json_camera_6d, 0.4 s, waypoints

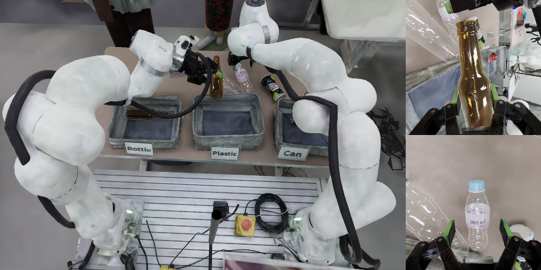R 183 -313 1239, 0 45 89, 97 -22 11, 81. L 53 -220 1055, 82 28 50, 57 -34 -75, 54. Camera 1046, 0 -44 -90
{"right": {"position": [0.183, -0.313, 1.239], "rotation": [-0.242, -0.868, 0.433, 0.970, -0.217, 0.108], "gripper": 0.081}, "left": {"position": [0.053, -0.220, 1.055], "rotation": [0.038, -0.897, 0.441, 0.572, -0.343, -0.745], "gripper": 0.054}}

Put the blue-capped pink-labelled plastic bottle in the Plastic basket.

{"right": {"position": [0.185, -0.297, 1.270], "rotation": [-0.243, -0.868, 0.434, 0.970, -0.216, 0.110], "gripper": 0.080}, "left": {"position": [0.008, -0.209, 1.055], "rotation": [0.147, -0.906, 0.396, 0.593, -0.240, -0.769], "gripper": 0.035}}
